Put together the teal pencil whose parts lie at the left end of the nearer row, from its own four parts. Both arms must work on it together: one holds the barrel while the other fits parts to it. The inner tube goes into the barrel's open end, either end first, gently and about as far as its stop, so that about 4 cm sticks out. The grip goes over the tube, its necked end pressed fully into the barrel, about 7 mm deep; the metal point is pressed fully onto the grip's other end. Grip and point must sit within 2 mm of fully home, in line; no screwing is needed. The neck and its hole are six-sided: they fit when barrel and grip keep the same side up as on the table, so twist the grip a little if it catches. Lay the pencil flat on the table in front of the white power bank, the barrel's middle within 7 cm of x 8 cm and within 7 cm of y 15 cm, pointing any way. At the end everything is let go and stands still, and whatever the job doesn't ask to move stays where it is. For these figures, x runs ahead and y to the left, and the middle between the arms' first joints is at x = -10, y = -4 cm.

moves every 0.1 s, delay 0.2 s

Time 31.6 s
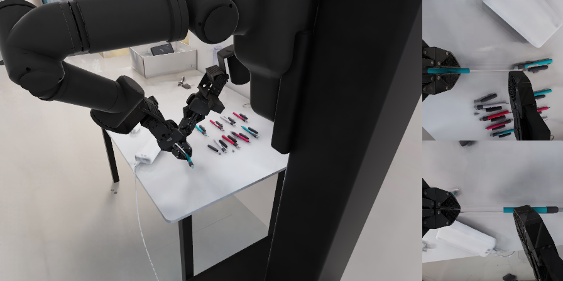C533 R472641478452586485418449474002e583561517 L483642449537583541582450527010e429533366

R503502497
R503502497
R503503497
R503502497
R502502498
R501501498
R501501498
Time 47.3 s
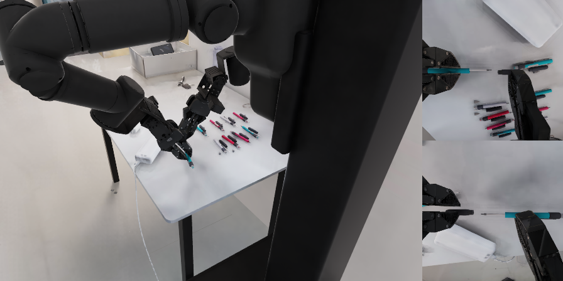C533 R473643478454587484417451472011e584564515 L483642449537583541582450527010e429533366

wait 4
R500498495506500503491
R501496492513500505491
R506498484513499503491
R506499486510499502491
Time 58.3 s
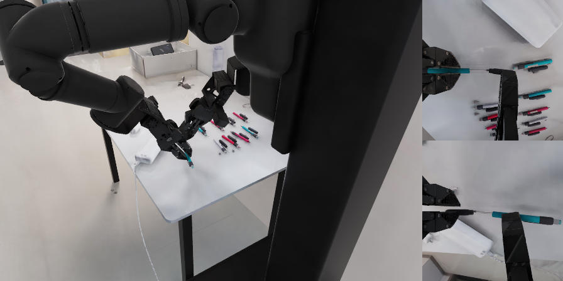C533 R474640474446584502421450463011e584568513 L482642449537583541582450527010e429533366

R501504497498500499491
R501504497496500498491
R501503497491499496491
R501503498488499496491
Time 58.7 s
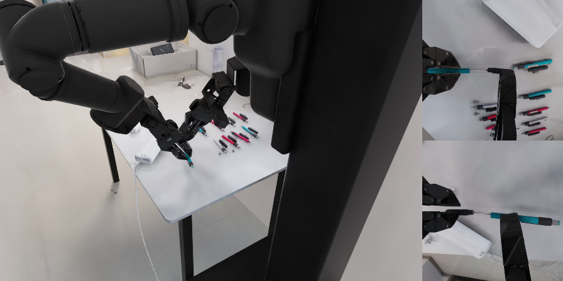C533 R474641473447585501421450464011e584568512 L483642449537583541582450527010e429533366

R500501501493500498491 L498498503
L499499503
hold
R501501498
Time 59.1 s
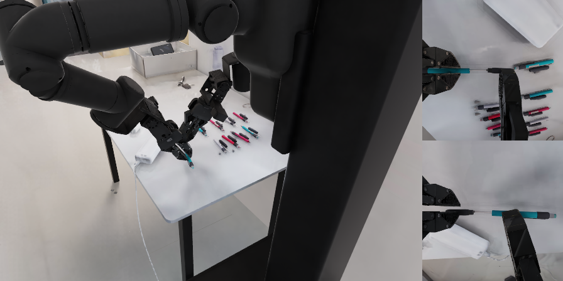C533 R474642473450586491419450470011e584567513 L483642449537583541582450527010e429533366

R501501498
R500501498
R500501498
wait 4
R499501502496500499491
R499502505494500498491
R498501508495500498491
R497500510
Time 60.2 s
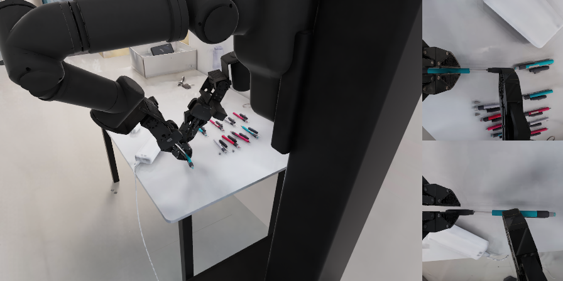C533 R474643473452587487418450472011e584567514 L483642449537584541582450527010e429533366

R496499512
R496498512
R496498511
R497498508
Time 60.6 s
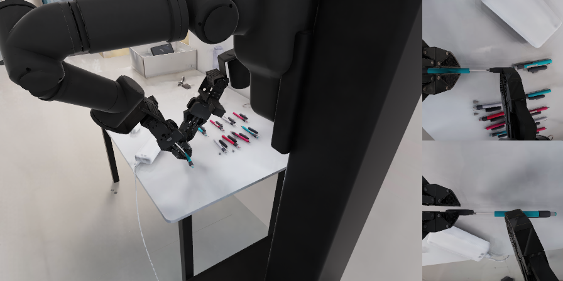C533 R474643475453587484417451473011e584566514 L482642450537583541582450527010e429533366

R498498506
R498498504
R498498504
R498498504
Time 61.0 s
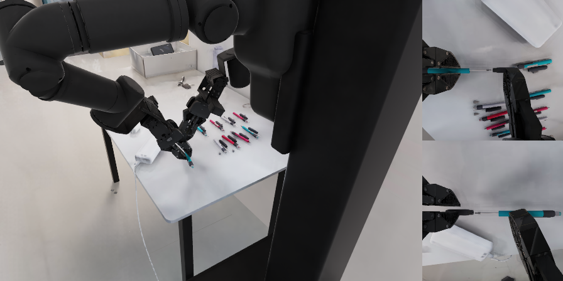C533 R473643476453587484417451473011e583565515 L482642450537583541582450527010e429533366

R498499504
R499499503
hold
hold
hold
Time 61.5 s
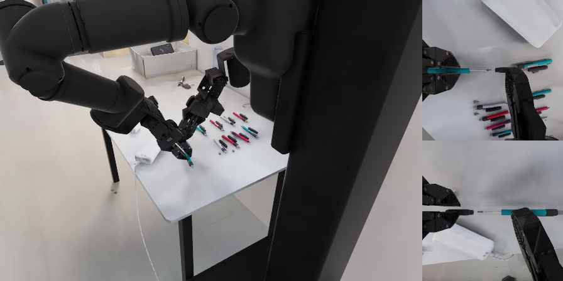C533 R472643477453587485418450473011e583565515 L482642450537583541582450527010e429533366

R501498496506500502491
R502495493512499504491
R505499487507498502491
R505501487506499501491
R503499492508500502491
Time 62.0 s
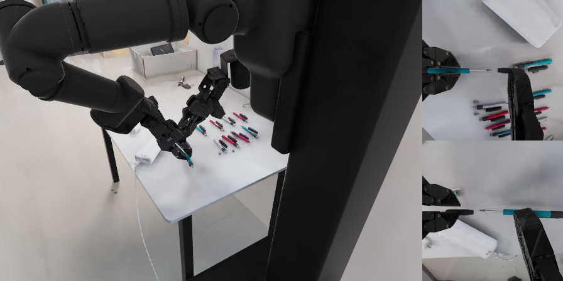C533 R473641476449586494420450468011e584566514 L482642450537583541582450527010e429533366

R504500486505498502491
R504502490
R504502492
R502502494
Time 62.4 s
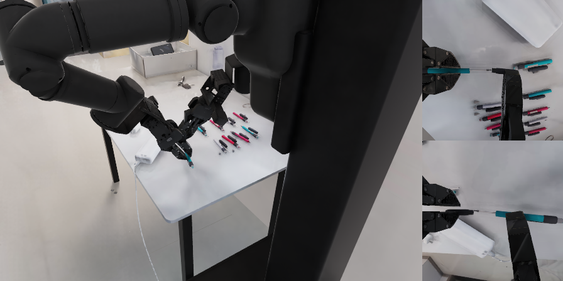C533 R473640475447585501421451464011e584567513 L483642449537583541582450527010e429533366

R502503495
R501503496
R501504497
R501504497
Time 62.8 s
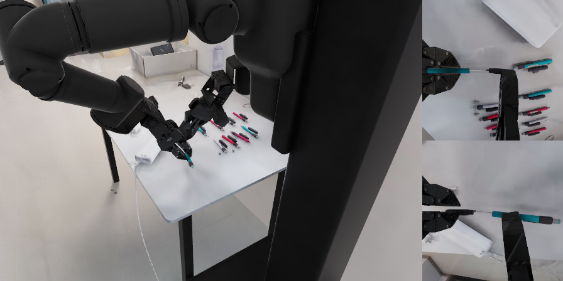C533 R473640474447585501421451463011e584567513 L483642449537583541582450527010e429533366

R501504497
R501503497498500499491
R501503497496500498491
R501503497491500497491
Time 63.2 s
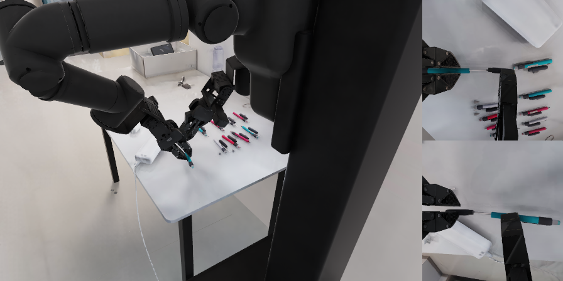C533 R474641473447585500421451464011e584567513 L483642449537583541582450527010e429533366

R501503498488499496491
R500502500493499498491 L498499502
L498499502
R501501498
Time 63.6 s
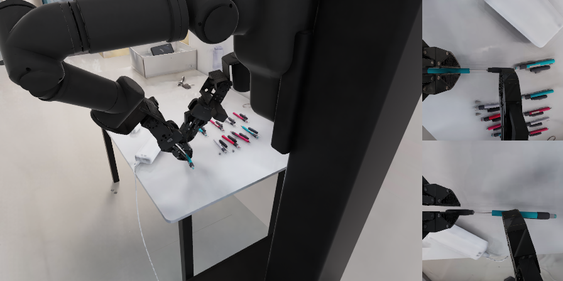C533 R474642473451586490419450469011e584567514 L483642449537583541582450527010e429533366

R501501498
R501501499
R501501499
R501501498
hold
R499501502496500499491
R499501505494500498491
R498500508495500498491
R496499509
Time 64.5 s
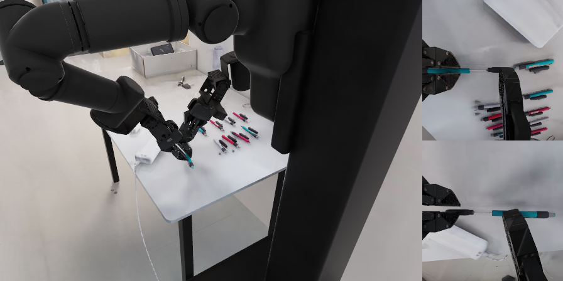C533 R474643473452586486418450471011e584566514 L483642449537583541582450527010e429533366

R496499511
R496498510
R496498509
R497498506
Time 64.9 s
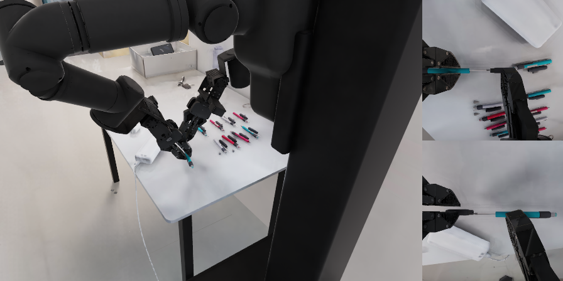C533 R474643475453587483418450473011e584565515 L482642450537583541582450527010e429533366

R497498504
R498498503
R498498503
R498498502
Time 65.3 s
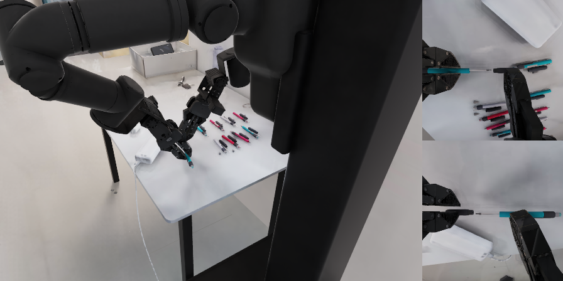C533 R473643477453587483418450473011e584565515 L482642449537583541582450527010e429533366

R498498502
R498499502
hold
hold
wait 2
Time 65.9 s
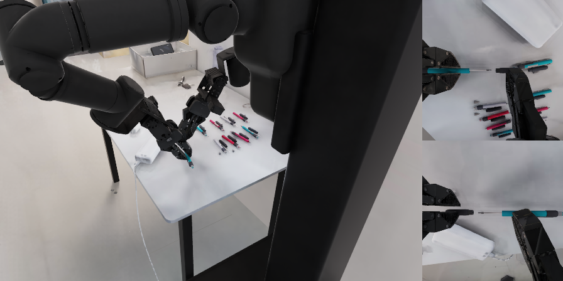C533 R473643477453587483418450473011e583565515 L482642449537583541582450527010e429533366

R501497496507500502491
R502495492513500504491
R506497483512499504491
R506499485509499503491
R505500489506499501491
R504502491
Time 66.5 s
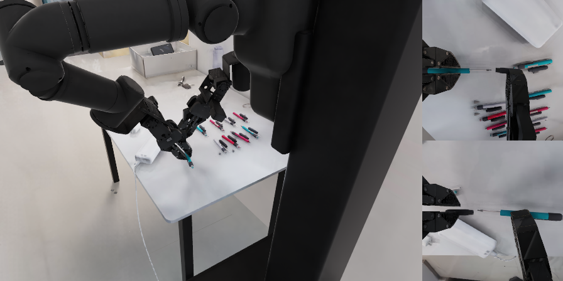C533 R472640476447585499421450465011e584566514 L482642449537583541582450527010e429533366

R504502492
R504503494
R503503496
R502504497
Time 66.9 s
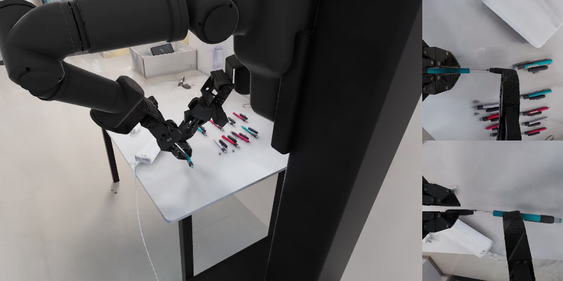C533 R473640474447585501421451463011e583567513 L482642449537583541582450527010e429533366

R502504498
R502504498
R502504499
R502503498498500499491
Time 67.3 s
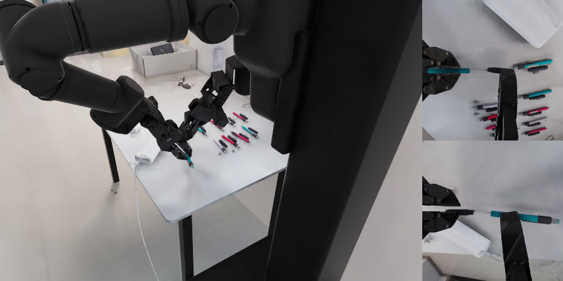C533 R473641473447585501421451463011e583567513 L482642449537583541582450527010e429533366

R502503498496500498491
R501504499491500497491
R502504499488500496491 L499499502
R502502500493500498491 L499499503
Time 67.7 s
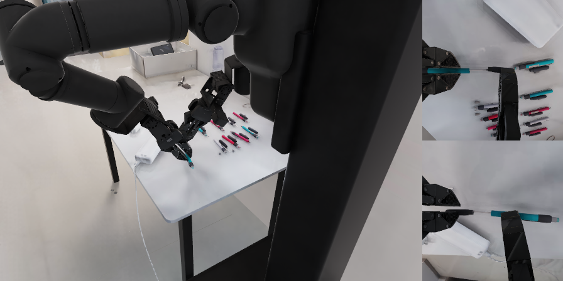C533 R473642473448586497420451466011e583567513 L483642449537584541582450527010e429533366

L499499502
R502502499
R502502499
R502502499
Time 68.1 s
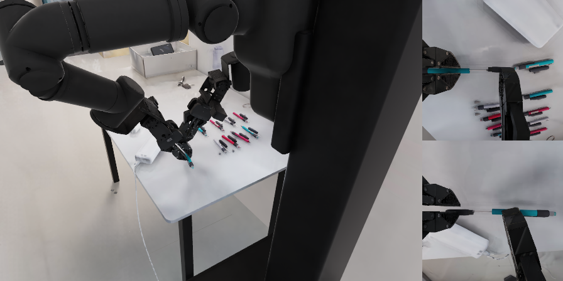C533 R473642473450586490419450470011e584567514 L483642449537583541582450527010e429533366

R502501499
R501501499
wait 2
R499501502496499499491
R498501505494499498491
R498500507495500498491
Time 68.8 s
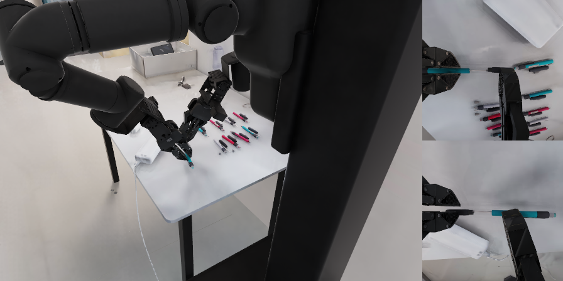C533 R474643473451586487419450471011e584566514 L483642449537583541582450527010e429533366

R497499509
R496499511
R495499512
R496499511
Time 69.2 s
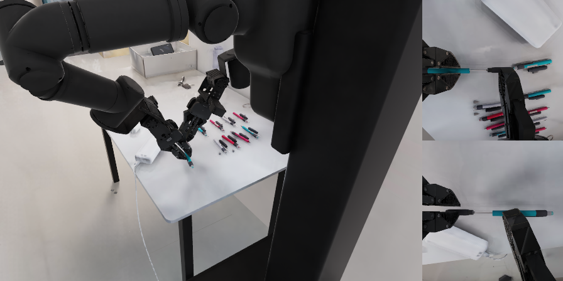C533 R474643474453587482418450473011e584565514 L482642450537583541582450527010e429533366

R497498508
R497498505
R497498505
R498498504
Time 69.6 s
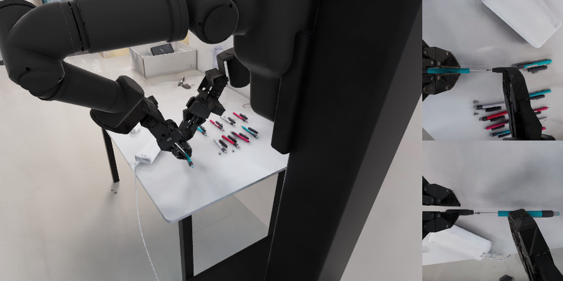C533 R473643476453587482418450473011e583565515 L482642449537583541582450527010e429533366

R498498504
R498498504
R498499503
R499499502
hold
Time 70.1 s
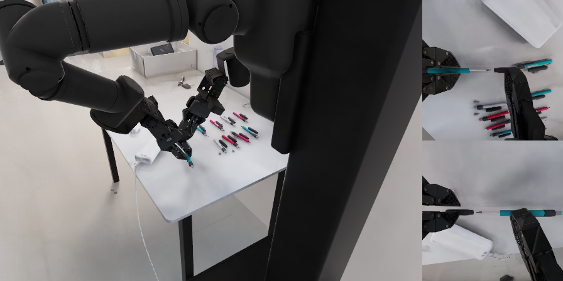C533 R473643477453586483418450473011e583565515 L482642449537583541582450527010e429533366

hold
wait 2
R501499498505500501491
R502497495508500502491
R505499488508499502491
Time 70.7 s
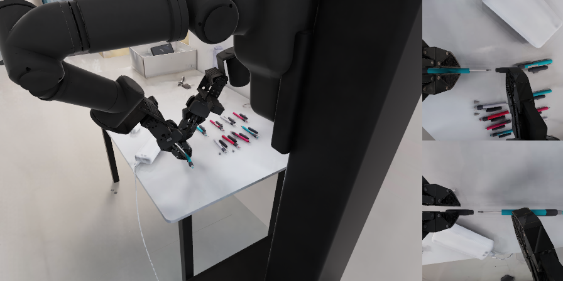C533 R472642478452586485418450473011e583565515 L482642449537583541582450527010e429533366

R506500489507499502491
R505500488506499502491
R504501490505499501491
R504502491
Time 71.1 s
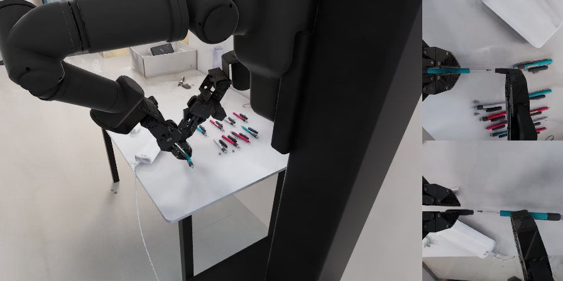C533 R473641476448586496420450467011e584566514 L482642449537583541582450527010e429533366

R503502494
R502502497
R502502497
R502502497
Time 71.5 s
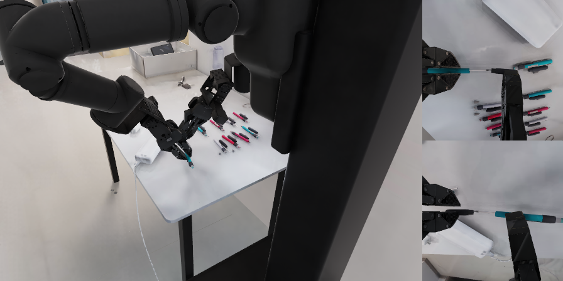C533 R473641475448585498421451465011e584566514 L482642449537583541582450527010e429533366

R501502498
hold
hold
hold
hold
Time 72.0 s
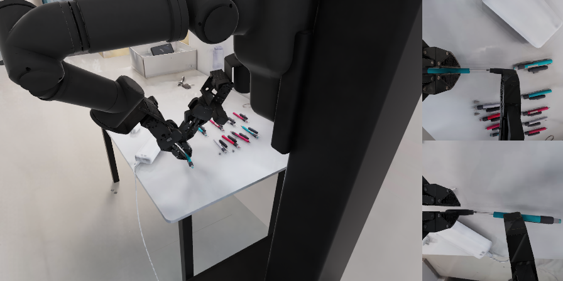C533 R473641474448585498420451465011e584567513 L482642449537583541582450527010e429533366

R501500499
R501500497
R501500497
R501500497
R501500498
R500501499
hold
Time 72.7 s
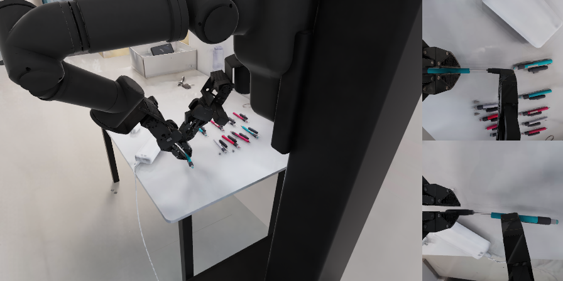C533 R474641473448586498420451465011e584567513 L482642449537583541582450527010e429533366

R500501499
hold
R500501499
R500502498497500499491
R501502498494500498491
R500500499496500499491
L499499502
L499499502
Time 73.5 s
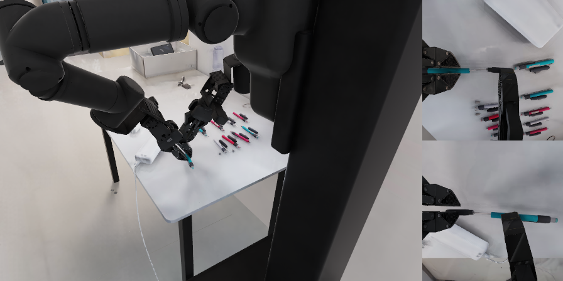C533 R474642473450586494419451467011e584567513 L483642449537584541582450527010e429533366

L499499502
L499500502
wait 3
R500501499497500499491
R500502499494500498491
R500502500493500498491
R500502499493500498491
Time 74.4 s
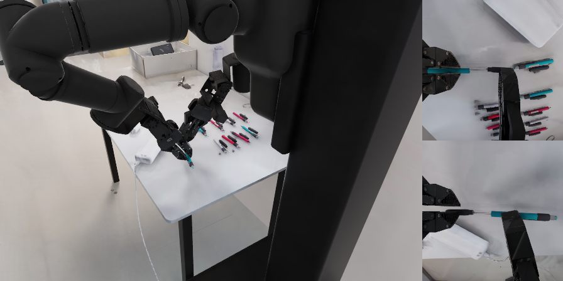C533 R474642473450586492419450469011e584567513 L483642449537583541582450527010e429533366

R500502499495500498491
R501501499497499499491
hold
R501500498
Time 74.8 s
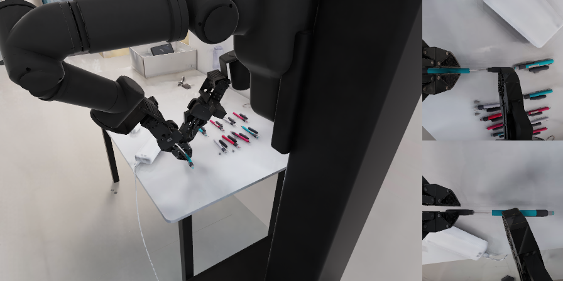C533 R474643473452587485418450473011e584566514 L483642449537583541582450527010e429533366

L501500498
L502501496
L502501496
L502501497
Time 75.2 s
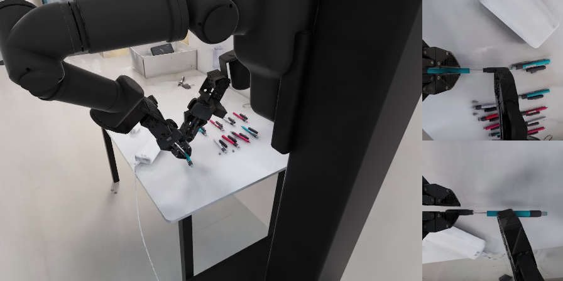C533 R474643472453586483418450473011e584566514 L482642450536583542582450527010e429533366

L502501497
L501500498
hold
hold
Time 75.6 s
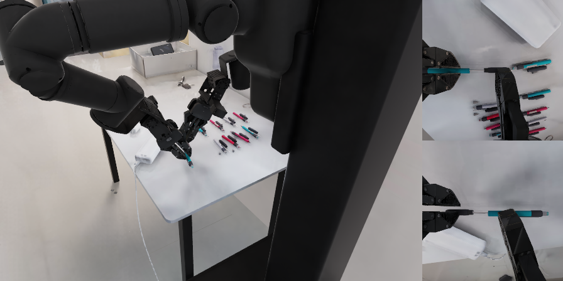C533 R474643472453586483418450473011e584566514 L482642450537583541583450527010e429533366

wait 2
R501499496
R502499493
R503498489
R503499490
R502499491
R501499494
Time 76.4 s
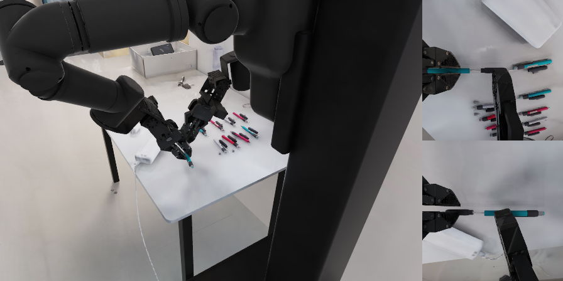C533 R475643470453587484418450473011e584567513 L482642449537583541582450527010e429533366

R501499494
R502499494
R503499493
R501499496
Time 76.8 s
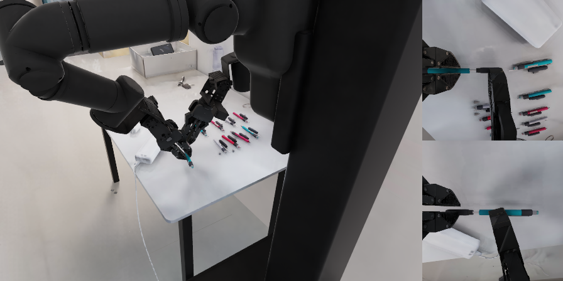C533 R476643468453587484418450473011e584567513 L482642449537583541582450527010e429533366

hold
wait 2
R501499498501502500491
R501499496501503500491
R502500493
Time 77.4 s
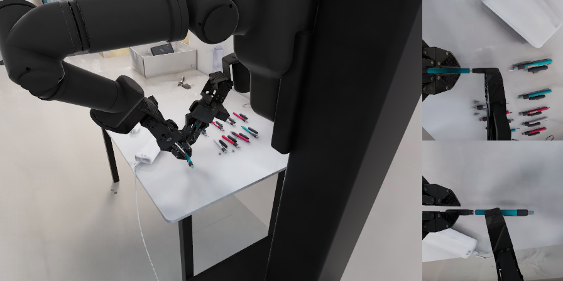C533 R476642467453587484418450473011e585568513 L482642449537583541582450527010e429533366

R502500494500501500491
R502500495
R501500496
R500500498
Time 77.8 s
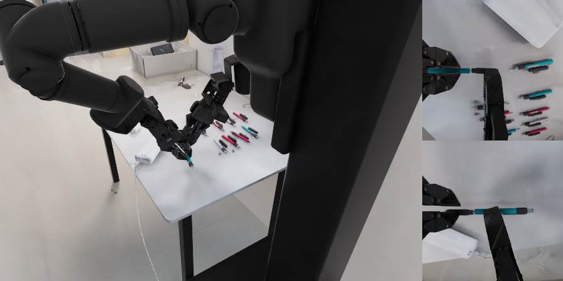C533 R477642465452587487417450475011e585569512 L482642449537584541582450527010e429533366

hold
R501500499
R502500500500501500491
R503500500
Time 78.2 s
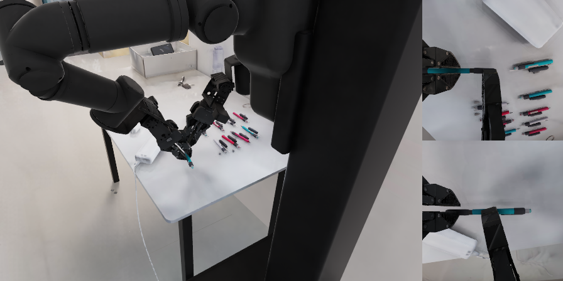C533 R477642465452587486417450475011e585569511 L482642449537583541582450527010e429533366

R503500500
R503500500499500504491
R503500500498500507491
R503501499500499497491
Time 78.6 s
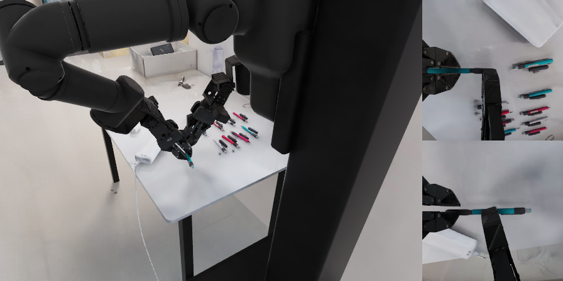C533 R477642465451586487417449476011e585569511 L483642449537583541582450527010e429533366

R502501499503498487491
R497499499502497495491 L498500501
R495499499499497505491 L498500502
R499501499499499504491
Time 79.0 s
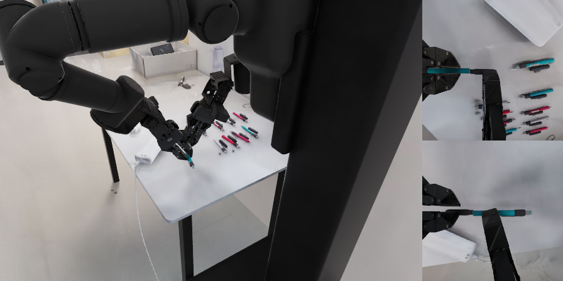C533 R478642465455588487415453474011e584569512 L483642449537583541582450527010e429533366

hold
hold
hold
hold
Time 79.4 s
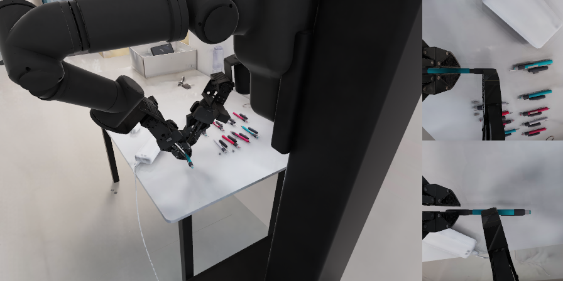C533 R477642465452587486418450474011e585569512 L482642449537584541582450527010e429533366

R500502499498499499491
R499503499496499499491
R499502501497499499491
R499501501
R499501500499500503491
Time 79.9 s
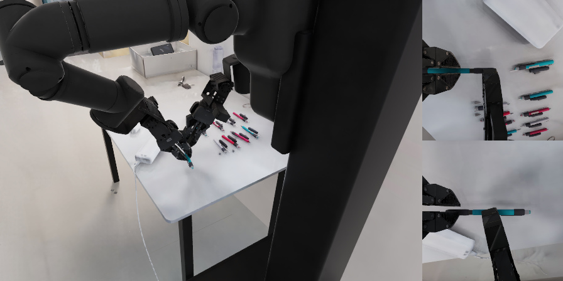C533 R477643465453587482417450474011e585569512 L482642449537584540583451527010e429533366

R499502500498500507491
R501502499501500498491
R503501499505500488491 L502499499
R500497498504500495491
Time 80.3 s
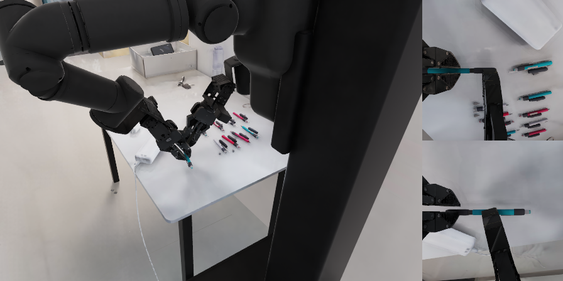C533 R476643465450585482419447475011e586569512 L482642449536584541583451527010e429533366

R499496498501500505491
R502499498499500505491
R502501499
hold
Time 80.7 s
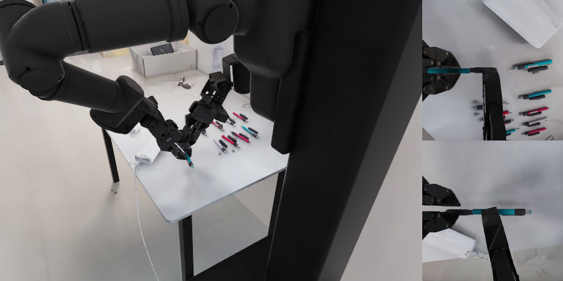C533 R476642465453587485417451473011e584569512 L482642449537583541582450527010e429533366

hold
hold
hold
R501498499502501500491
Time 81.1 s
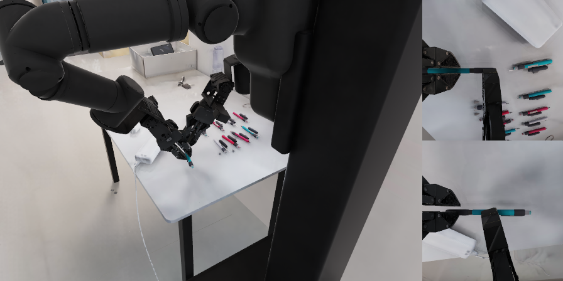C533 R477642465452586485418450473011e585569512 L482642449537583541582450527010e429533366

R501497500503502501491
R501497499
R501498499
R501497500499500503491
